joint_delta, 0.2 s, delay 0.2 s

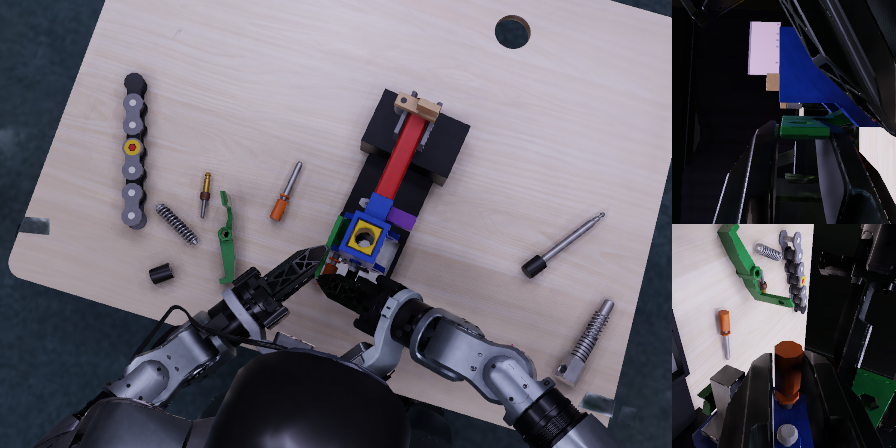R joints -39 -41 57 -11 -61 -20 17, 197 46 161, 17 83 -53, 2 53 85, 13. L joints 15 32 -21 -19 77 -9 22, 218 65 200, 83 -55 1, 1 -1 -100, 18. Camera 112 11 1082, 16 5 -99, 32 -95 0

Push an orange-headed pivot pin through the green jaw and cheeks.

R483506484512524508527487 L500500500500500499499482
